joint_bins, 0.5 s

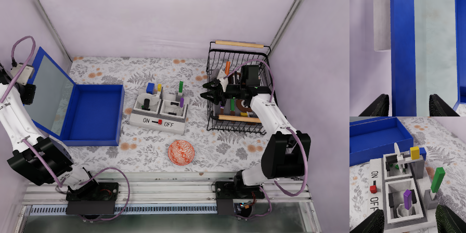R joints 3 84 65 -29 -57 -43, 349 -151 248, 33 85 -42, 93 -37 -1, 43. L joints 38 86 98 -70 2 43, 283 516 305, 44 31 -84, -1 -94 -35, 35. Camera -165 8 937, 50 -4 -87, -2 -100 4

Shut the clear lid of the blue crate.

128 128 128 128 128 128 120 82 93 87 152 77 101 93
